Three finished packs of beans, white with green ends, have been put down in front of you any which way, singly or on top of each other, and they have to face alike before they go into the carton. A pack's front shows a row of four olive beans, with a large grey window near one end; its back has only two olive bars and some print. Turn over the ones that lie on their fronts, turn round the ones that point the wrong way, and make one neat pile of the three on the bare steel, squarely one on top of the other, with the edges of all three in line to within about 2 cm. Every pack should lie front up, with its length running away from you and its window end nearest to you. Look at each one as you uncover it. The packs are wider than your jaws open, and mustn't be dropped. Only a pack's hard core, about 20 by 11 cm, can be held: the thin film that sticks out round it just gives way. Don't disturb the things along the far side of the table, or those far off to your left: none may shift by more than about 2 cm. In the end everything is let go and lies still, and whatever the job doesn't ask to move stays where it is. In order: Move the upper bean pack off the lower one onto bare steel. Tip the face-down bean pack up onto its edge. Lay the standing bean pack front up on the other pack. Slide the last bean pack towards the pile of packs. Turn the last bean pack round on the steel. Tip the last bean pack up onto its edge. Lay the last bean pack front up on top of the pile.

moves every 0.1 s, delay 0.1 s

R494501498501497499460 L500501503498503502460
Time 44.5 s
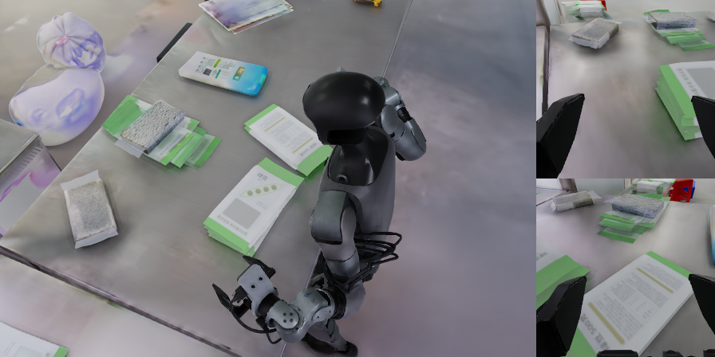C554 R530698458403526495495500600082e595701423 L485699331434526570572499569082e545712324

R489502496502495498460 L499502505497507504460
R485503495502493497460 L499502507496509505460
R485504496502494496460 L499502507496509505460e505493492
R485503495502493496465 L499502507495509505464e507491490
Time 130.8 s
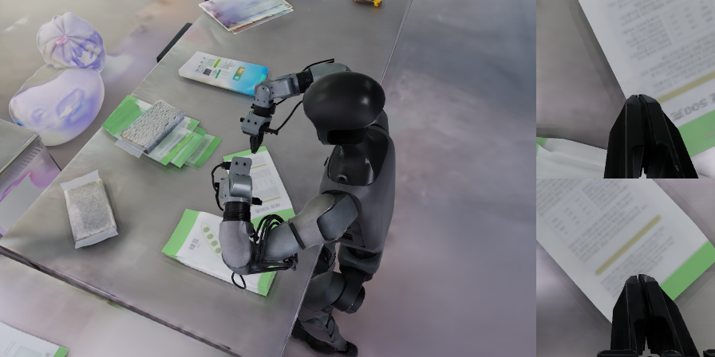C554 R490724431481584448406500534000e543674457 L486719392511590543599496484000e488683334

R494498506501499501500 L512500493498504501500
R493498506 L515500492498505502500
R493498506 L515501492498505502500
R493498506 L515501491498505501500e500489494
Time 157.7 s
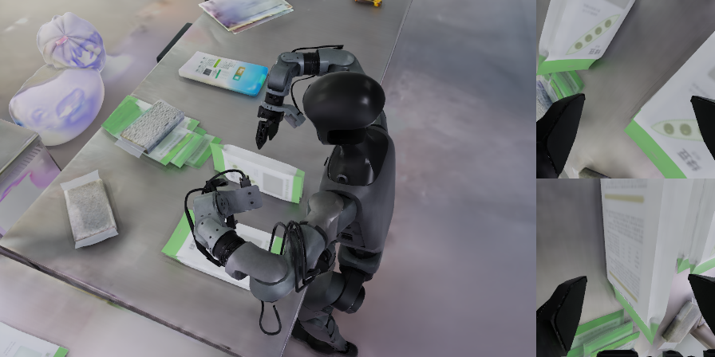C554 R500707425482587455470451418081e546665458 L479697370510584554524551417081e503661314

R498497495500500499500 L497504485501494494500
R498497494501500499500 L497504483501493494500
R498498493 L497504484502493494500
R498498492501500499500 L497504484502493494500
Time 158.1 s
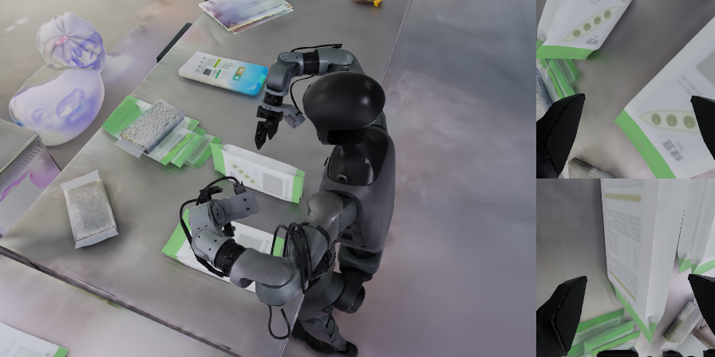C554 R500706424483589457469454417081e546664458 L477697365509582557532551421081e505661312

R498498493 L498504488501495495500
R498499493 L498503488501495495500
R498500493500499499500 L498504486501494495500
R497500492 L497504483501492494500
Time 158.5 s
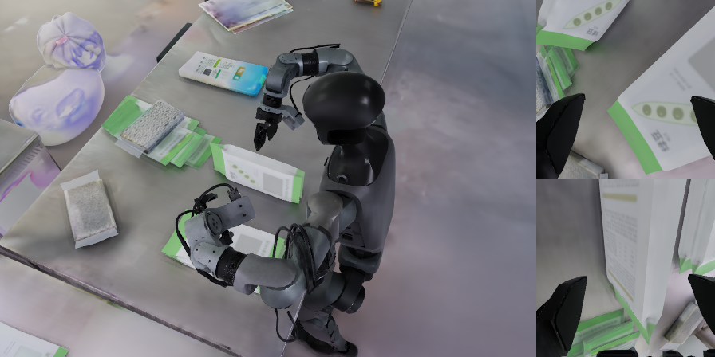C554 R499706423483590459469455416081e545664458 L476697361508580559540552424081e507661311

R497500492501499498500 L496504483501492494500
R497499492 L496504484502492494500
R498499493 L498504489501495495500
R499499494500500499500 L499504488501495495500
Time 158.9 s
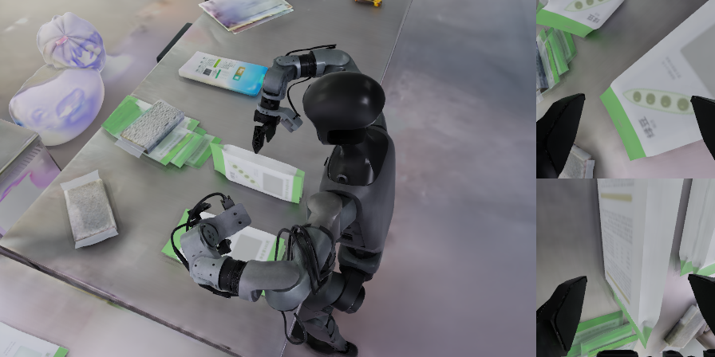C554 R498706421485591460468458415081e543664457 L474696356506579562548552429081e509661311

R498499493 L498504487501494495500
R498499492501500499500 L497504485501493494500
R498500492 L497504485501493494500
R498500493 L498504486501494495500
